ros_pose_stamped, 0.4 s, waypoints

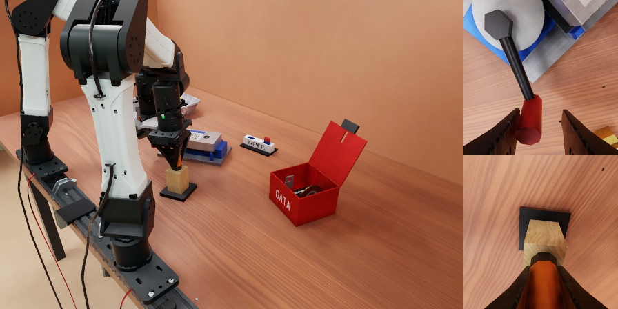R 218 -82 96, 2 -2 -100, 88 48 1, 24. L 269 100 66, 0 1 -100, -33 -94 0, 35. Camera -183 -695 521, 60 62 -50, 72 -70 0
right_pose: {position: {x: 0.2180, y: -0.0817, z: 0.0955}, orientation: {x: 0.510, y: 0.860, z: -0.004, w: 0.015}}
right_gripper: {position: 0.0237}
left_pose: {position: {x: 0.2693, y: 0.0997, z: 0.0663}, orientation: {x: -0.986, y: 0.166, z: 0.001, w: 0.003}}
left_gripper: {position: 0.0346}

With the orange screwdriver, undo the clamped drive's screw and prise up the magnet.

right_pose: {position: {x: 0.2226, y: -0.0780, z: 0.1311}, orientation: {x: 0.510, y: 0.859, z: 0.037, w: 0.029}}
right_gripper: {position: 0.0000}
left_pose: {position: {x: 0.2732, y: 0.1031, z: 0.0968}, orientation: {x: -0.986, y: 0.163, z: -0.024, w: -0.008}}
left_gripper: {position: 0.0336}
